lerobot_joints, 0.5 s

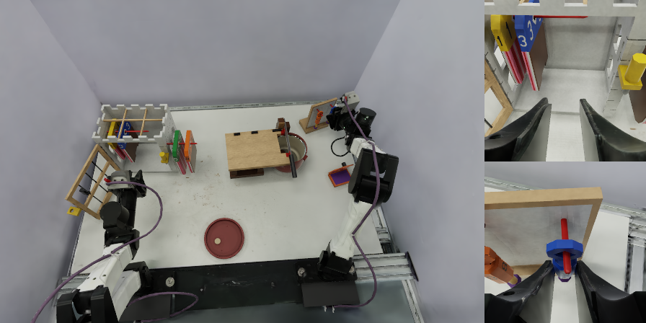R joints -21 128 85 21 -33 -12, 591 -439 112, 93 23 -29, 25 -97 1, 19. L joints 5 56 10 49 3 0, 331 322 195, 100 2 5, 2 -100 0, 28. Camera -99 -21 995, 49 -3 -87, -7 -100 -1
{"right_j1.pos": -20.9, "right_j2.pos": 127.6, "right_j3.pos": 85.1, "right_j4.pos": 21.4, "right_j5.pos": -32.8, "right_j6.pos": -12.3, "right_grip.pos": 21, "left_j1.pos": 4.8, "left_j2.pos": 56.2, "left_j3.pos": 10.1, "left_j4.pos": 48.7, "left_j5.pos": 3.5, "left_j6.pos": -0.4, "left_grip.pos": 31}

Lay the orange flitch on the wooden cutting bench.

{"right_j1.pos": -20.9, "right_j2.pos": 127.7, "right_j3.pos": 85.1, "right_j4.pos": 21.4, "right_j5.pos": -32.8, "right_j6.pos": -12.3, "right_grip.pos": 0, "left_j1.pos": -21.5, "left_j2.pos": 56.1, "left_j3.pos": 7.9, "left_j4.pos": 51.4, "left_j5.pos": -25.0, "left_j6.pos": -0.7, "left_grip.pos": 38}
